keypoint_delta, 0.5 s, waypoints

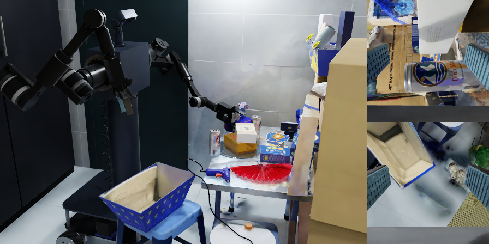R -204 456 1341, 26 96 -10, 36 -19 -91, 84. L 326 720 1953, 58 10 -81, -5 100 8, 84. Camera 822, 0 34 94, 100 0 0

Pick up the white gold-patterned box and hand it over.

L506505491500488500499513502
